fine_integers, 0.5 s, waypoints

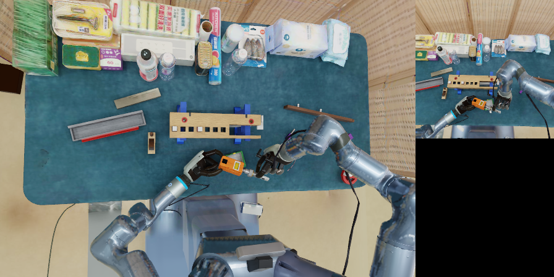R 258 -74 180, -60 68 -42, 29 -31 -91, 15, tips -16 99 111, -35 113 138, -40 78 98, -55 78 85, -68 79 71. L 294 37 146, 2 -74 68, 83 -36 -42, 35, tips -6 96 119, 12 124 148, 17 79 86, 33 80 75, 51 81 70. Camera 352 246 948, 4 -20 -98, -1 -98 20
25818,-7414,17965,-18989,-7277,4518,1515,-1556,9893,11057,-3492,11278,13806,-3970,7834,9846,-5453,7757,8456,-6831,7919,7075,29352,3658,14643,4492,8958,-20015,3523,-566,9621,11927,1207,12398,14754,1670,7927,8640,3281,8022,7516,5117,8072,7047

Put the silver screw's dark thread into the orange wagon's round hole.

25842,-7393,18012,-18950,-7254,4497,3781,-1768,9641,11628,-3566,11969,14029,-3969,7834,9845,-5452,7757,8454,-6830,7919,7075,29250,3518,14725,4480,8919,-20060,0,-547,9565,12032,1203,12220,14714,1669,7927,8639,3281,8022,7516,5115,8073,7041
